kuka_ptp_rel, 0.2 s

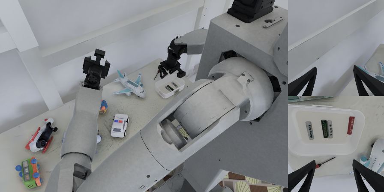R joints -54 -51 82 108 46 30 64, 498 -130 109, 15 12 -98, -5 99 11, 70. L joints 14 58 -32 -110 35 6 3, 625 211 295, 82 -55 -15, -57 -75 -34, 71. Camera -145 481 945, 53 -37 -76, -58 -82 0

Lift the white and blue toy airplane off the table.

R: PTP_REL {A1 1.74, A2 1.03, A3 -0.23, A4 2.31, A5 6.88, A6 -4.62, A7 -4.36}
R: GRIP(71.9)
L: PTP_REL {A1 -1.18, A2 -5.04, A3 0.72, A4 -1.34, A5 1.88, A6 7.75, A7 -2.68}
L: GRIP(72.3)
